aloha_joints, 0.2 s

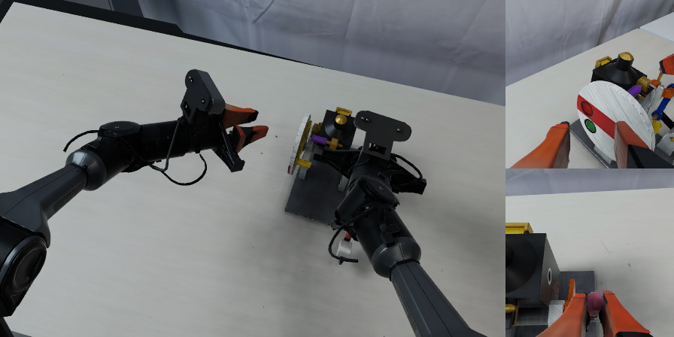R joints 29 110 -76 -50 31 71, 476 -141 161, 72 -9 -68, -12 -99 0, 11. L joints -3 112 -68 77 -43 -64, 472 68 186, 56 -75 -35, -76 -64 14, 31. Camera 68 -32 895, 41 10 -91, 25 -97 0
[-0.046, 1.962, -1.178, 1.346, -0.747, -1.108, 0.31, 0.502, 1.916, -1.327, -0.873, 0.548, 1.245, 0.11]

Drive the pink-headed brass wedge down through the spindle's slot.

[-0.046, 1.962, -1.178, 1.346, -0.747, -1.108, 0.32, 0.504, 1.925, -1.313, -0.897, 0.538, 1.274, 0.00]
